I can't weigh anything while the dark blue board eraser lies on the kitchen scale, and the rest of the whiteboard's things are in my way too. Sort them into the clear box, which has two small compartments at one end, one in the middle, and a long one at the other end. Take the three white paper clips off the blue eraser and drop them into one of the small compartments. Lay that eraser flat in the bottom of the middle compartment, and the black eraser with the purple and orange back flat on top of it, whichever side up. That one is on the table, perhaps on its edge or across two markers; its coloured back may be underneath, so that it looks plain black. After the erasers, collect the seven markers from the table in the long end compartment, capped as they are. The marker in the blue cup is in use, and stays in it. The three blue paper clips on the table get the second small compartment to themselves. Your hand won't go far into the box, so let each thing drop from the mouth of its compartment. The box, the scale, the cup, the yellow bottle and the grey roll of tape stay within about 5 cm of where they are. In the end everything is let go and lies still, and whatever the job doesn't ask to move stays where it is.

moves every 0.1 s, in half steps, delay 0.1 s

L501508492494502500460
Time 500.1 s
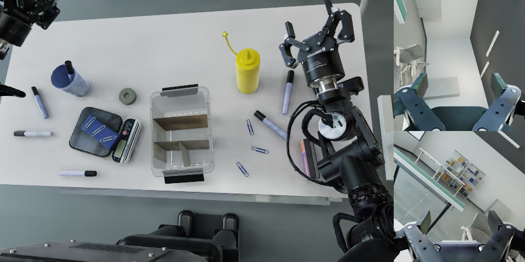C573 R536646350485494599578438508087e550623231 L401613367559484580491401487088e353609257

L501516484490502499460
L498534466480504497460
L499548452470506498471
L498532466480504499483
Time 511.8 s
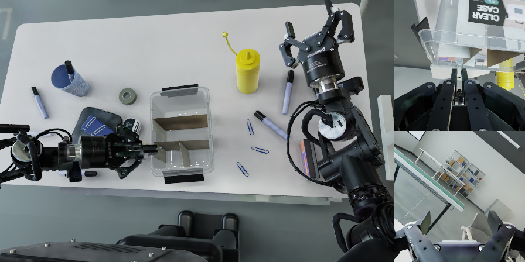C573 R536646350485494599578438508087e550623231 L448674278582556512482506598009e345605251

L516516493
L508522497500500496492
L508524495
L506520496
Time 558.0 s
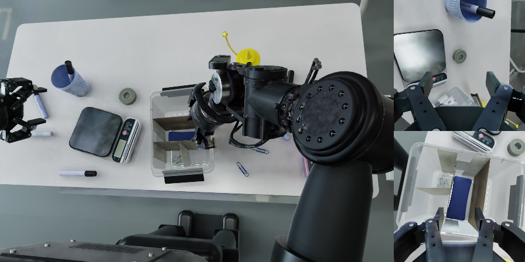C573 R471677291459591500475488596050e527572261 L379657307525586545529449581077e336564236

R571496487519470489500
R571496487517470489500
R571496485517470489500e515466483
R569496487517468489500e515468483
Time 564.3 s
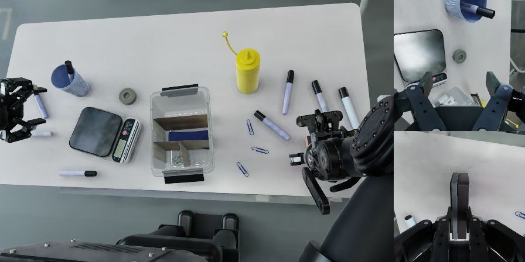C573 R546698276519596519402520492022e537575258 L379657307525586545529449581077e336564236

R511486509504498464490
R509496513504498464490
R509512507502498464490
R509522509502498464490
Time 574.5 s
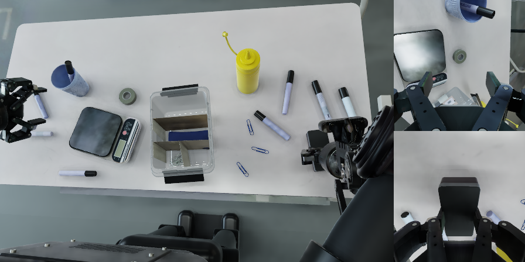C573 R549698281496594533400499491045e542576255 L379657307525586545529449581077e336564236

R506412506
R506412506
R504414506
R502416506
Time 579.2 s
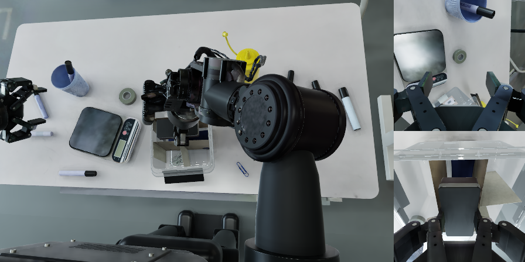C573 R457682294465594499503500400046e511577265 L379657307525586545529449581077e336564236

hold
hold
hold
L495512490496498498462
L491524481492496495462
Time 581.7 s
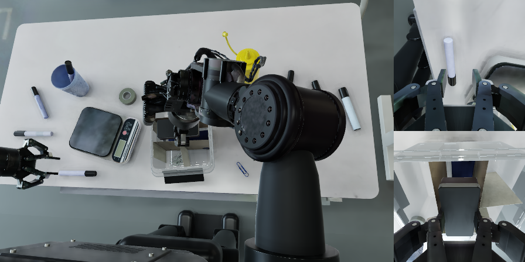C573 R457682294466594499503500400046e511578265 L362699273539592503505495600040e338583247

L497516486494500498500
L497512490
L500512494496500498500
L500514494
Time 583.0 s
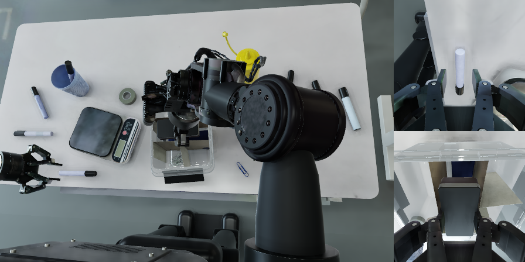C573 R457682294466594499503500400047e511578265 L361705270541591499503500600040e339588249

R500500500500500500512 L502512500
L502512498
L502514500
L502516500
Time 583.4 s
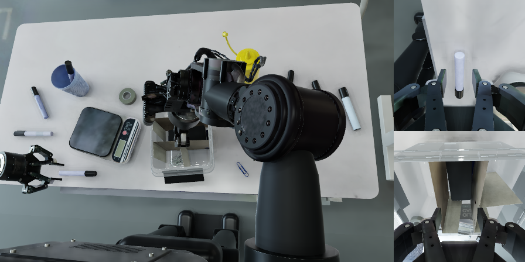C573 R457682294466594499503500400059e512578265 L361707270541591499503500600040e340590250

Re510510501 L502516500
Re512510501 L502516498
L502514498
R500494500 L502514500
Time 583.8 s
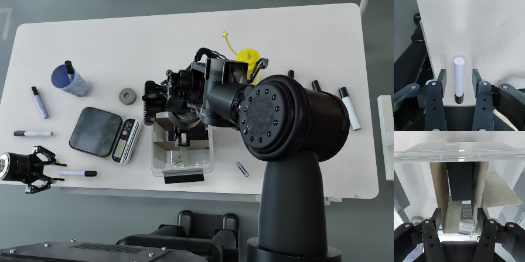C573 R457682294466594499503500400059e513578265 L361710270541591499503500600040e341593251

R502490500 L502514500
R502490502 L502512500
R502488502 L502506500
R502486502
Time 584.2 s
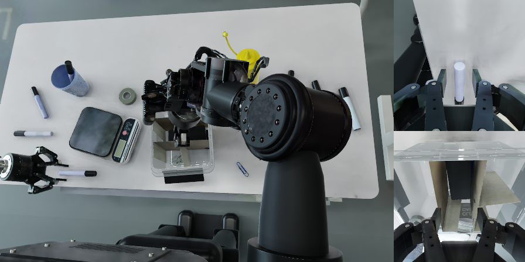C573 R457680293466594498503500400059e513577265 L361712270541591499503500600040e342595251

R500482504
R500482504
R500484504 L500500500500500500461
R500484502 L500500498500500500461
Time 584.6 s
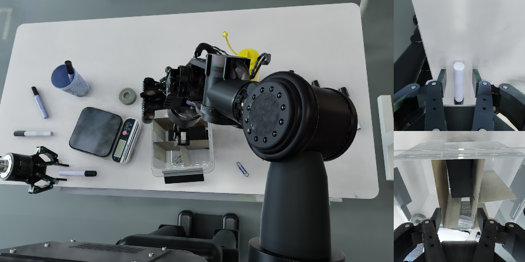C573 R458678294466594498503500400059e514575265 L361712270541591499503499600028e342595251

R500488502 L500500498500500500473
R500494502e512506499 L500500498500500500486
Re510508499 L498500500500500500486
L498500500500500500486
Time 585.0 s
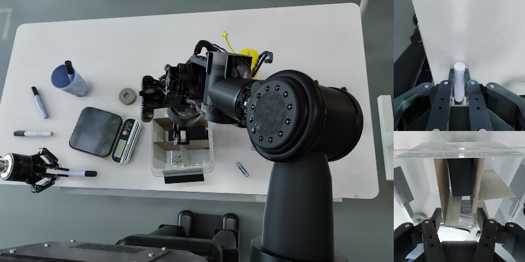C573 R458676294466594499503500400059e515575265 L361712270541591499503499600015e342595251

hold
hold
hold
hold
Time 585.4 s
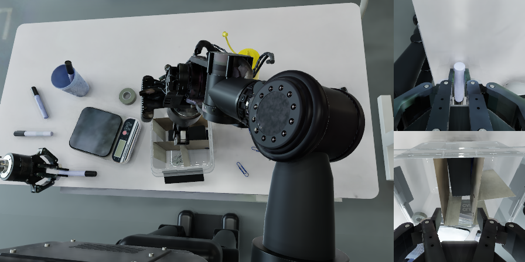C573 R458676294466594499503500400059e515575265 L361712270541591499503499600015e342595251

R488492499500506502483 L502492500
R474482498500512504483 L502482502
R448462500503522508488 L519462511508504499490
R430448499505530512500 L535448518516508499490
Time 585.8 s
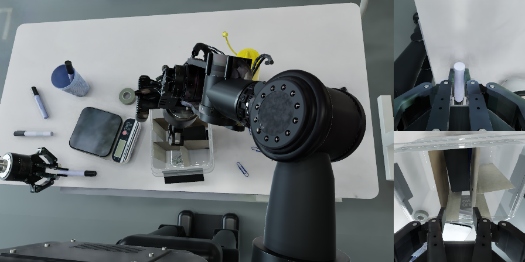C573 R453673293463593502493500400043e515574264 L363709270540591500505498600015e341591250

R432450497503528512500 L552446527522508495490
R446458496501522510500 L554452530524508494490
R450462499503520510500 L556458528524508496490
R460472497503514508500 L558458528524508496490
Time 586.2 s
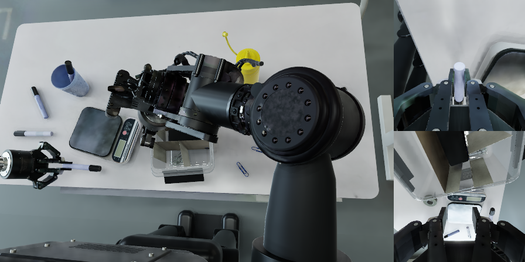C573 R440664293457590511475500403043e515573264 L373700275543589512511482598015e339584248

R472480496500510506500 L560456528524508496490
R478484497500508504500e502510502 L560456532524508496490
R486490499e502510502 L537472520514506497490
R494498498 L537474520516506497490
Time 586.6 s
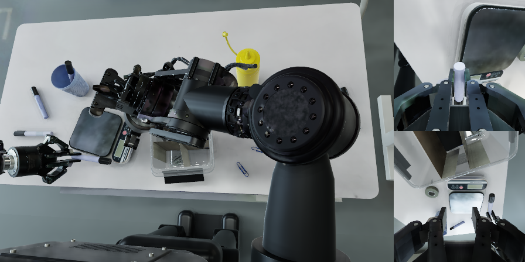C573 R436661292455588514469499405043e515573264 L384692280546586521515469594015e338580247

L546466525522508499490
L562458528524508498490
L537472518514504499490
L541472515516506497490
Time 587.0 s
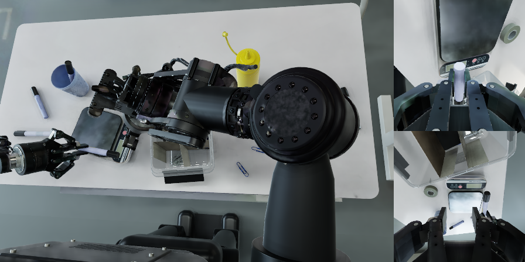C573 R436661292455588513469499405043e515573264 L392686284547583531519456588015e338578247

L550466523522508499490
L564458528524510498490
L541474517514506499490
Re506510502 L543474515516506499490
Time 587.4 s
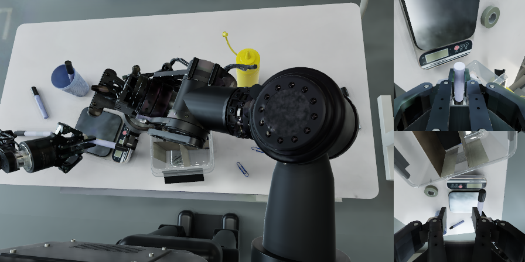C573 R436661292455588514469499405043e515574264 L401680289549578539523445580015e339578248

Re506512502 L550466521522506501490
L566458524524510500490
L543474515514508499490
L539476511512506499490e507508508
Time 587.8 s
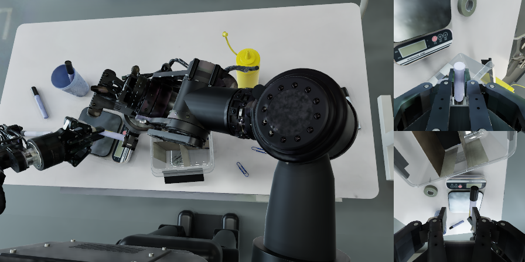C573 R436661292455588514470499405043e516575264 L410674293550572547526435571015e341579251

L535476514514504501490
L539478509512506499490
L531482508510504499490
L527484508510504499490
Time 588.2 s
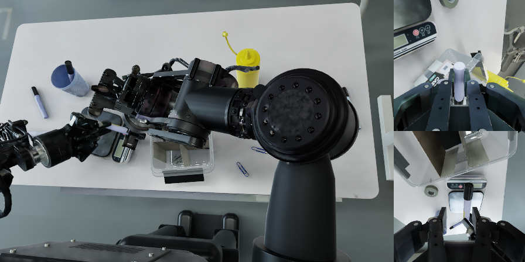C573 R436661292455588514469499405043e516575264 L416670296551568552528429565015e343580253

L522486506508504499490
L518490505506502500490
L516490505506502500490
L516490503
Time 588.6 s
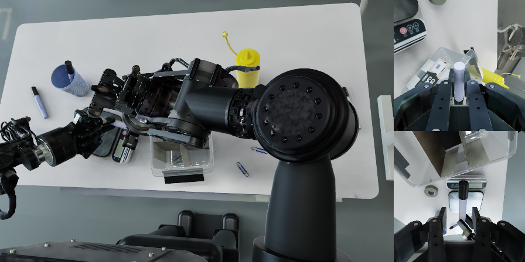C573 R436661292455588514469499405043e516575264 L419668297551566555529426561015e344581254

Re506510502 L516490503504502500490
Re506512502 L516490505506502500490
L512492503
L506496500
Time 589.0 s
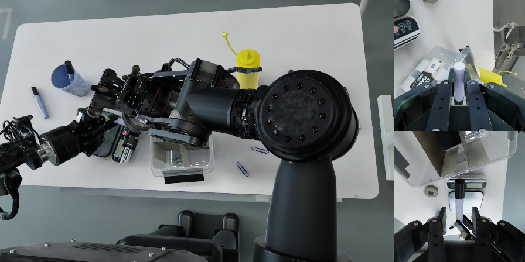C573 R436661292455588514469499405043e516576265 L421667298552564556530425559015e345581255

hold
hold
hold
hold
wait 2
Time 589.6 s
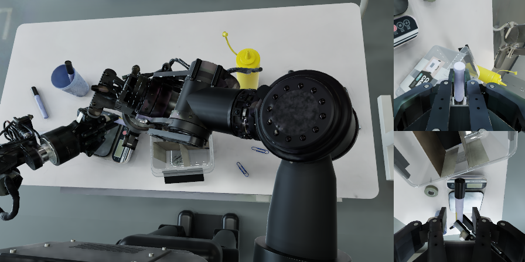C573 R436661292455588514469499405043e516577265 L421667298552564556530425558015e345581256

R498506500
R496510500
R490522503
R486528503
R490524501
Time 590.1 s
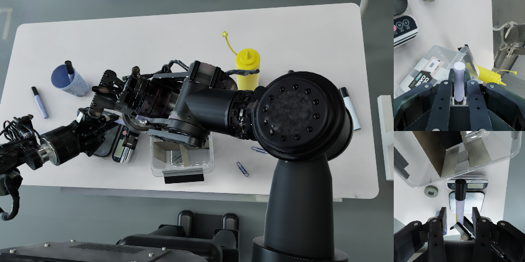C573 R434664293455588514469499405043e515579265 L421666298552564556530424558015e345581256

R490518499
R490516501
R492518499
R492516499
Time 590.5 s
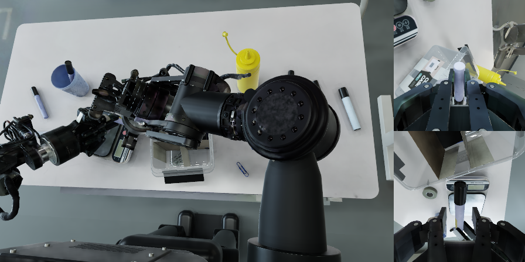C573 R433667293455588514469499405043e513581265 L421666298552564556530424558015e345581256

R494514498
R494512500
R494514500e496522500
R494510498e498518500
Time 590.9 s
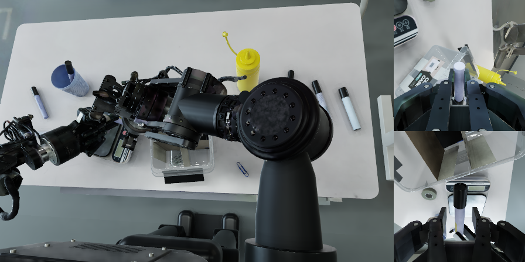C573 R432670294455588514469500405043e512583266 L421666298552564556530424558015e345581256

R496504496
R498500498498500500460
R498500498498500500460
R498500498500500500470
